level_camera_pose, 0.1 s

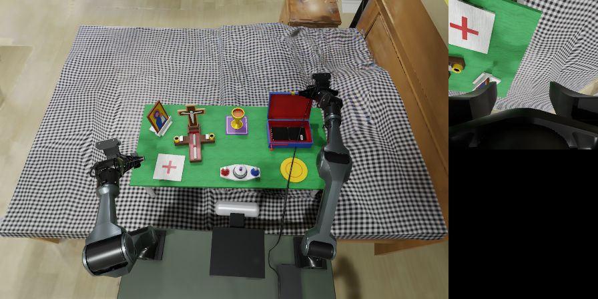R 412 904 804, 0 56 83, -100 0 0, 35. L -356 887 420, -15 85 50, -96 0 -29, 71. Camera 1347, 1 88 47, 100 -2 0
R603726451500556583400500500035 L411722355485585550404500471071

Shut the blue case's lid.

R601726451499557582400500499034
